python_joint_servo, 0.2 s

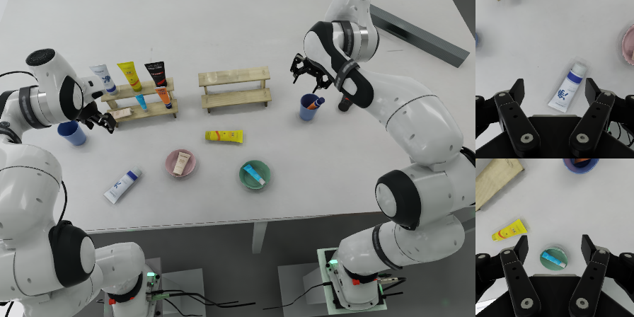R joints 8 -5 1 -104 12 101 39, 527 -253 296, 1 20 -98, -51 -84 -18, 69. L joints 8 -22 -6 -127 -4 107 25, 449 439 240, 3 -2 -100, -32 -95 1, 73. Camera -150 1 1143, 45 -1 -89, -7 -100 -2
right.servo_j([0.146, -0.086, 0.021, -1.809, 0.206, 1.758, 0.677])
right.gripper.move(0.069)
left.servo_j([0.134, -0.382, -0.099, -2.212, -0.061, 1.874, 0.440])
left.gripper.move(0.073)

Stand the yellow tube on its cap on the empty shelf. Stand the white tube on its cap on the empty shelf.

right.servo_j([0.161, -0.111, 0.042, -1.896, 0.269, 1.854, 0.797])
left.servo_j([0.101, -0.489, -0.071, -2.390, -0.097, 1.975, 0.565])
left.gripper.move(0.072)
